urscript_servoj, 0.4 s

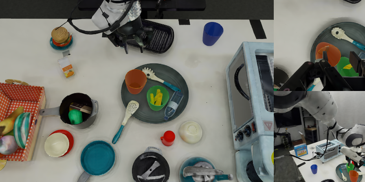R joints -2 13 -4 -123 12 135 -13, 560 -33 195, -1 13 -99, 3 99 13, 45. Camera 1029 -25 826, -45 0 -89, 0 100 0
servoj([-0.0334, 0.2194, -0.0698, -2.1417, 0.2133, 2.3504, -0.2210])
rq_move(125)

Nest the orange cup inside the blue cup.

servoj([-0.0816, 0.4426, -0.0648, -1.9525, 0.2529, 2.4083, -0.3133])
rq_move(134)
